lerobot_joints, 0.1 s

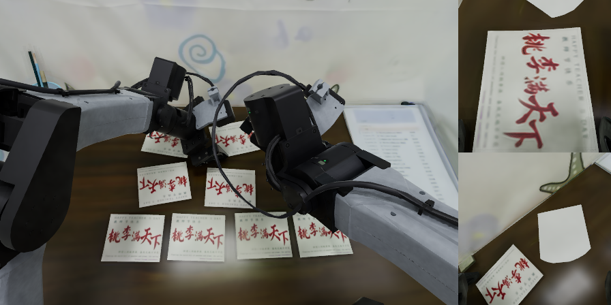R joints 25 73 44 -18 35 54, 342 -176 158, 75 -28 -60, -54 -78 -31, 98. L joints -23 128 82 -15 36 48, 418 -60 20, 13 -70 -70, -99 -17 -1, 98. Camera 62 -15 580, 48 -11 -87, -11 -99 6
{"right_j1.pos": 25.0, "right_j2.pos": 73.4, "right_j3.pos": 44.3, "right_j4.pos": -17.7, "right_j5.pos": 34.7, "right_j6.pos": 54.4, "right_grip.pos": 99, "left_j1.pos": -23.3, "left_j2.pos": 127.9, "left_j3.pos": 82.2, "left_j4.pos": -15.3, "left_j5.pos": 36.1, "left_j6.pos": 47.6, "left_grip.pos": 99}

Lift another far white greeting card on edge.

{"right_j1.pos": 26.6, "right_j2.pos": 70.0, "right_j3.pos": 42.2, "right_j4.pos": -19.3, "right_j5.pos": 34.0, "right_j6.pos": 57.8, "right_grip.pos": 100, "left_j1.pos": -23.8, "left_j2.pos": 128.6, "left_j3.pos": 81.9, "left_j4.pos": -14.5, "left_j5.pos": 35.9, "left_j6.pos": 47.1, "left_grip.pos": 100}
